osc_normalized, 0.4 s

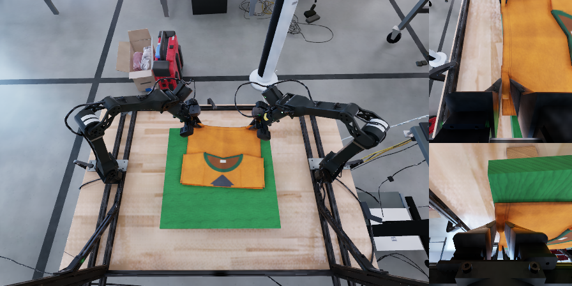R 212 -153 95, 2 59 -80, -100 6 2, 12. L 226 86 93, -6 -60 -80, -100 6 3, 12. Camera -259 9 931, 42 1 -91, 0 -100 -1

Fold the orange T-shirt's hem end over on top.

[-0.060, 0.003, 0.130, 0.007, -0.015, 0.004, 1.00, -0.062, 0.005, 0.130, 0.002, -0.009, -0.001, 1.00]
